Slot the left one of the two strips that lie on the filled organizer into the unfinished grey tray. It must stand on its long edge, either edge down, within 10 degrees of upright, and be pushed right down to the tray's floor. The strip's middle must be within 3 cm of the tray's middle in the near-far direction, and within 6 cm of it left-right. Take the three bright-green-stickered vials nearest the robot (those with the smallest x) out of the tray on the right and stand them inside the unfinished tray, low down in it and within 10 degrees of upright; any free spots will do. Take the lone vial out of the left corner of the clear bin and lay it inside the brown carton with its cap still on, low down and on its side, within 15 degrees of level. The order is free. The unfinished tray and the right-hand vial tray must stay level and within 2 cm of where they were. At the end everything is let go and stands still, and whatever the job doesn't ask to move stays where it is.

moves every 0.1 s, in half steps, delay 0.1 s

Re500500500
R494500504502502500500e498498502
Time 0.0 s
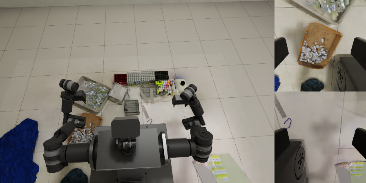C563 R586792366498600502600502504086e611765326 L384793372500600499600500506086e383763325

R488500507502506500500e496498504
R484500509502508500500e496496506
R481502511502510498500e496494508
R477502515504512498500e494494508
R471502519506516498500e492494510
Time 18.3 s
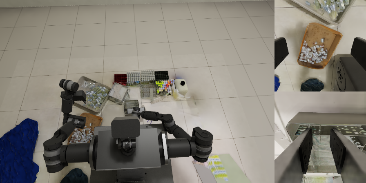C563 R497860377496596526401498490022e555759327 L384793372501600500600500506086e383763325

R500482510
R502490506
hold
hold
hold
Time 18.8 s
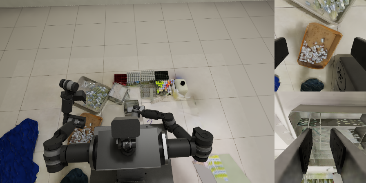C563 R497857379496596527401498490022e556758329 L384793372501600500600500506086e383763325

hold
R499502512502500502488
R499504524502500502488
R499514526502500502485
R497522524502502502488
R496522510
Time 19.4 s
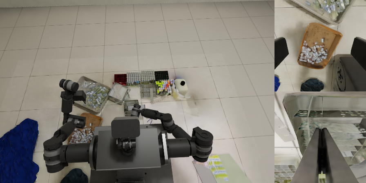C563 R497859384494596528401497490000e553757327 L384793372501600500600500506086e383763325

R498514504
R500508500
hold
hold
Re504508496
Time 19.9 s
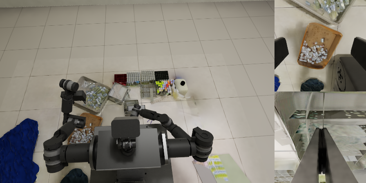C563 R497862384494596528400497491000e548755326 L384793372501600500600500506086e383763325

Re506510494
Re506510494
Re506510494
Re506510494
R498486500
R498472502
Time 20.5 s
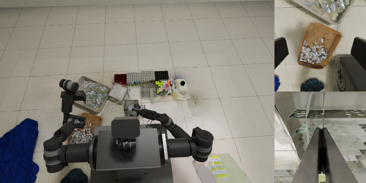C563 R497861384494596528401496491000e549754327 L384793372501600500600500506086e383763325

R506448506
R514428509500498500500
R525438521507474488514
R529460525511452478507e529490517
R541466532513438471500e533498514
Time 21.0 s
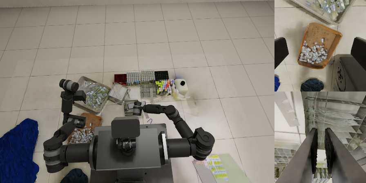C563 R499847387495595530403502477008e559746339 L384793372501600500600500506086e383763325

R552466536514428467500
R556464543514426465512
R558464545516426465512
R558466543516424465510e565494519
R562470545514424465506e571502513
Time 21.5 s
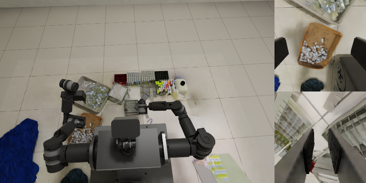C563 R512838396501591541446535423019e570741344 L384793372501600500600500506086e383763325

R562478541514426467509
R562480543516426467507
R566484543516430457500
R568488543517436447500e532506499
R566496543519438445500
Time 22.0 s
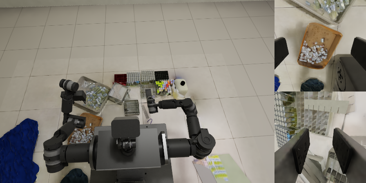C563 R528833407501584554524552418030e586738347 L384793372501600500600500506086e383763325

R568502541519440445500
R570504543519438445500
R570506543519438445500e546512492
R572508541519438445500e551514490
R570510539517440447500
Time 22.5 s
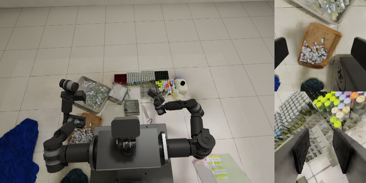C563 R546833419505571570586532461030e595740346 L384793372501600500600500506086e383763325

R560510535514448453500
R547510530514456461500
R529522525509472474500e525534481
R515532525505484486500e511548476
R505536516500494496500
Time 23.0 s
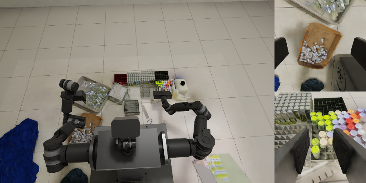C563 R558837428499561579600501500030e603743344 L384793372501600500600500506086e383763325

R495532512
R492518506
R496506500e500516492
Re506512492
hold
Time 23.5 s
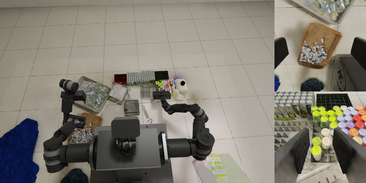C563 R556842429498562579600500503030e600749341 L384793372501600500600500506086e383763325

hold
hold
hold
hold
R498508498
R492518498
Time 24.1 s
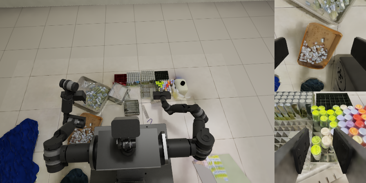C563 R557843429498562579600500503030e600750341 L384793372501600500600500506086e383763325

R488526495
R486530493e483538479
R490530496e487538477
R496526500
R498522500
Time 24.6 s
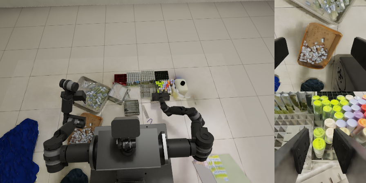C563 R555849429498562579600499502030e597756337 L384793372501600500600500506086e383763325

R498520500
R498512500500500500495
R498504500500500500495
R498500500500500500492
R500500498500500500493
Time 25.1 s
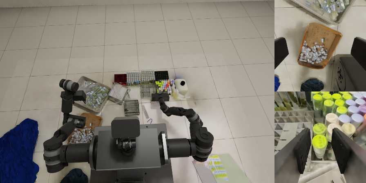C563 R555852429498561579600500502025e594758336 L384793372501600500600500506086e383763325

hold
hold
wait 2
R500500500500500500495
R500500500500500500495
R500500500500498500494
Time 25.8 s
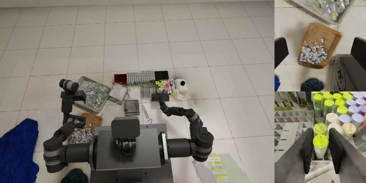C563 R555852429498561579600500502018e594758336 L384793372501600500600500506086e383763325

R500500500500500500495
R500500500500500500495
R500500500500500500506
hold
hold
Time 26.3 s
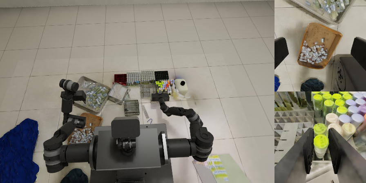C563 R555852429498561579600500502017e595758336 L384793372501600500600500506086e383763325

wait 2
R500492500
R500484502
R502474502
R502464502
R502452504
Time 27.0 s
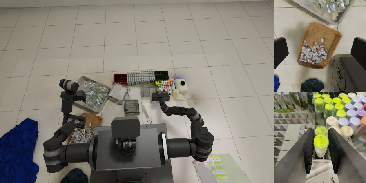C563 R554849429498562579600500503017e597756337 L384793372501600500600500506086e383763325

R502446502e534484502
R483450487500490500500e542490494
R465456474500480500500
R434474453500462500500
R413488438500450500500
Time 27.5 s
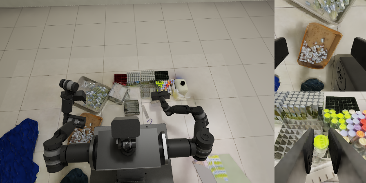C563 R548836425489562578599499515017e606751338 L384793372501600500600500506086e383763325

R403494427500446500500
R403494427500446500500e523510483
R403494427500446500500e517514485
R403494429500448502500
R401496427500446500500
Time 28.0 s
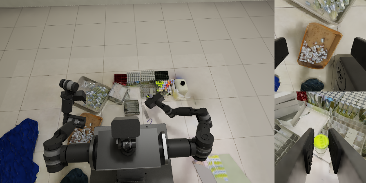C563 R522835406452562563579499561017e612752335 L384793372501600500600500506086e383763325

R403496427500444500500
R401494425500444500500
R401494425500446500500
R403494427500448502500
R409496432500450502500
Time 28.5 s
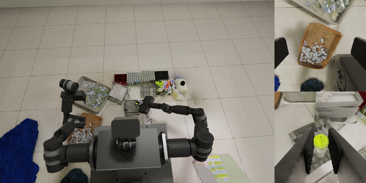C563 R496833386428562531539499592017e606754336 L384793372501600500600500506086e383763325

R427506445498466500500
R440514459498482500500
R459518476500492500500
R473518485
R486510493
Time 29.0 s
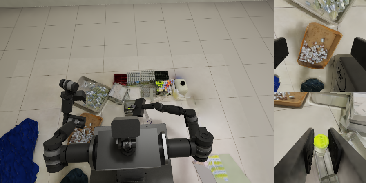C563 R481836375423562514517500598017e595759335 L384793372501600500600500506086e383763325

R496502498
hold
hold
hold
R498510500
R496520500
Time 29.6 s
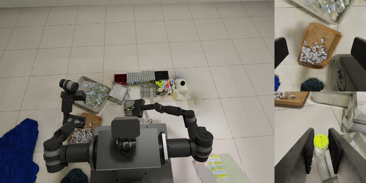C563 R479838375423562514517500598017e593760334 L384793372501600500600500506086e383763325

R496524496
R496526494
R498522492
R498516490
R498516494
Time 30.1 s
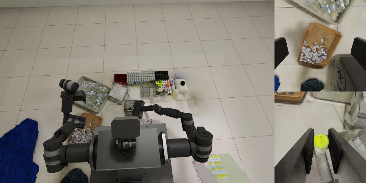C563 R479844374423562514517500598017e590765331 L384793372501600500600500506086e383763325

R500518498
R500526500
R500534502
R498528498
R496518498
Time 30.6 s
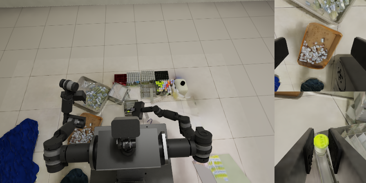C563 R479850374423562514517499598017e586769327 L384793372501600500600500506086e383763325

R498508500
hold
hold
hold
R500500500500500500514
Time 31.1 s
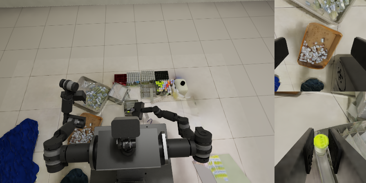C563 R479852374423562514517500598017e584770325 L384793372501600500600500506086e383763325

R500500498500500500513
hold
hold
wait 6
R500486500
R500470500
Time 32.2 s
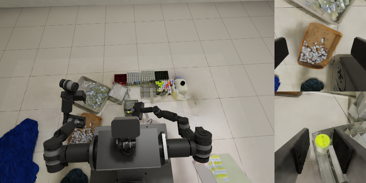C563 R479851373423562513517500599030e585769326 L384793372501600500600500506086e383763325

R521460519502510500500
R540456534502518500500
R573470559502532502500
R593482574504544504500
R606492581504550504500
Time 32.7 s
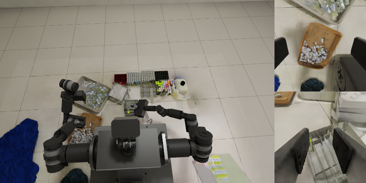C563 R489842382425560528535499594030e598765329 L384793372501600500600500506086e383763325

R604490579502550504500
R609494577500552502500
R609494577500554500500
R609498575498556500500
R607500573498556500500
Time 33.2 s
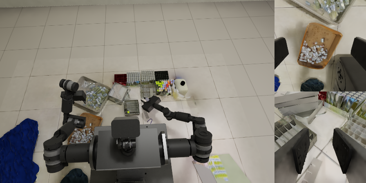C563 R518840403447559561575499566030e611765325 L384793372501600500600500506086e383763325

R611500573496558498500
R611500571496556498500e489486520
R605500569498554498500
R601500567498552498500
R567514555498540500500
